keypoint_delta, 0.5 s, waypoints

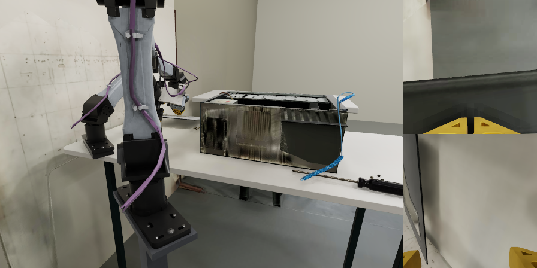R -137 155 768, 13 68 72, -10 73 -67, 54. L -123 282 1291, 13 94 32, 92 0 -39, 0. Camera 289, 0 30 95, 100 0 0

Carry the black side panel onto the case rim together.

R500515578500480510498493513 L505506502505496506506496507
